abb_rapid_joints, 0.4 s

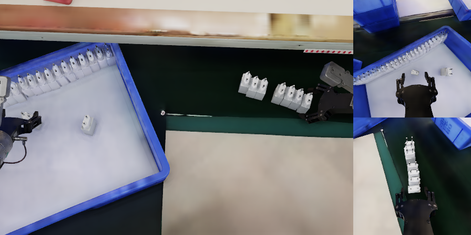R joints 57 45 -78 -38 39 -8 64, 529 -318 27, 24 63 -74, 93 -36 0, 70. L joints 17 61 -7 -116 -73 48 26, 435 401 129, 67 6 -74, -1 -100 -9, 70. Camera 120 17 1102, 32 1 -95, 3 -100 0
T_ROB_R: MoveAbsJ [57.4,45.2,-77.8,-37.6,39.1,-7.9,63.8], vmax, fine, tool0;
T_ROB_R: g_MoveTo 70.1;
T_ROB_L: MoveAbsJ [17.4,60.8,-6.7,-115.5,-73.5,47.5,25.8], vmax, fine, tool0;
T_ROB_L: g_MoveTo 69.7;

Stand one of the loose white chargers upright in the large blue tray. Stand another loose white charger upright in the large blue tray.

T_ROB_R: MoveAbsJ [57.1,44.7,-78.0,-37.1,38.8,-8.2,63.6], vmax, fine, tool0;
T_ROB_R: g_MoveTo 10.4;
T_ROB_L: g_MoveTo 70.6;
